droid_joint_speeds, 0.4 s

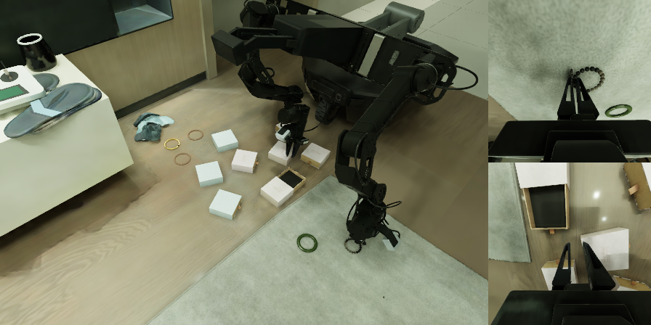R joints 57 147 -74 -78 -49 -3, 149 75 74, 33 14 -93, 2 -99 -14, 23. L joints 22 116 -58 -40 -22 -86, 233 471 16, 0 0 -100, 100 3 0, 6. Camera 862 617 948, -45 -52 -73, -76 65 0

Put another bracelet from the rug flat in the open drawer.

[0.00, 0.00, 0.00, 0.00, 0.00, 0.00, 0.77, -0.26, -0.28, 0.48, -0.23, 0.24, 0.21, 1.00]
